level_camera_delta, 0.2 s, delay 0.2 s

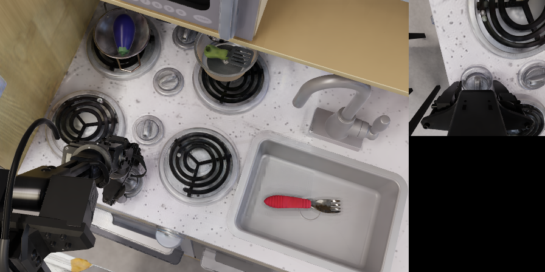R -125 798 185, 0 100 2, 42 -2 91, 48. Camera 888, 0 95 31, 100 0 0

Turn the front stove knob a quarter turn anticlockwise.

R500491499500500500502
